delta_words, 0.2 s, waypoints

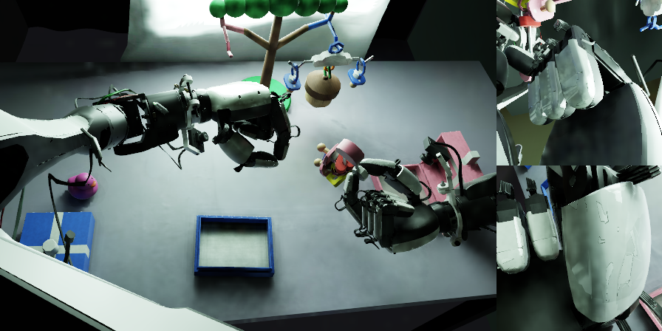R 230 533 360, -73 -27 63, 67 -43 60, 9, tips 15 89 76, 15 53 79, 21 74 13, 40 72 5, 56 71 -7. L 105 536 372, 72 31 -62, 69 -24 68, 0, tips 27 -82 73, 27 -55 75, 20 -73 15, 36 -72 4, 53 -71 -8. Camera 702, 9 83 55, 99 -11 0

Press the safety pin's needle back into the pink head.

R left 4 up 7 away 13 tipaway 6 tipright 3 close 9t500500500i500500500 L left 34 up 10 near 13 tipaway 0
